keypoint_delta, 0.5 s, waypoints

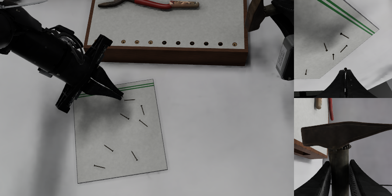R 183 583 455, -57 19 80, 3 -97 24, 21. L -114 635 333, 65 75 -15, 57 -35 74, 0. Camera 707, -8 89 45, 100 9 0

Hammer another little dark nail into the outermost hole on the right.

R499502497499482504498522495 L537486506491509508491512525
